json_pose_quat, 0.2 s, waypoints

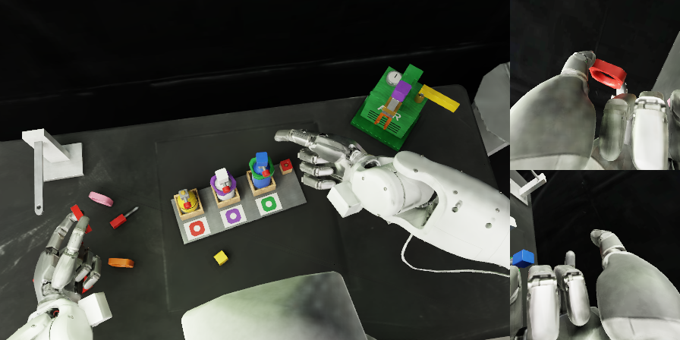R 480 -79 267, 34 94 5, -29 6 95, 38, tips -54 -71 200, -51 -117 200, -27 -76 100, -7 -79 93, 14 -82 84. L 412 293 204, 76 -64 11, 43 37 -82, 51, tips -51 66 198, -50 128 198, -26 77 98, -6 78 94, 16 80 88. Camera 170 25 1028, 32 -6 -94, -18 -98 0
{"right": {"position": [0.480, -0.079, 0.267], "rotation": [0.231, 0.019, 0.690, 0.686], "gripper": 0.038, "thumb": [-0.054, -0.071, 0.200], "index": [-0.051, -0.117, 0.200], "middle": [-0.027, -0.076, 0.100], "ring": [-0.007, -0.079, 0.093], "little": [0.014, -0.082, 0.084]}, "left": {"position": [0.412, 0.293, 0.204], "rotation": [0.501, -0.093, 0.661, -0.551], "gripper": 0.051, "thumb": [-0.051, 0.066, 0.198], "index": [-0.050, 0.128, 0.198], "middle": [-0.026, 0.077, 0.098], "ring": [-0.006, 0.078, 0.094], "little": [0.016, 0.080, 0.088]}}

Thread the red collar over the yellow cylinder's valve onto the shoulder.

{"right": {"gripper": 0.040, "little": [0.014, -0.082, 0.085]}, "left": {"position": [0.399, 0.271, 0.205], "rotation": [0.495, -0.020, 0.674, -0.549], "gripper": 0.005, "middle": [-0.026, 0.077, 0.099]}}
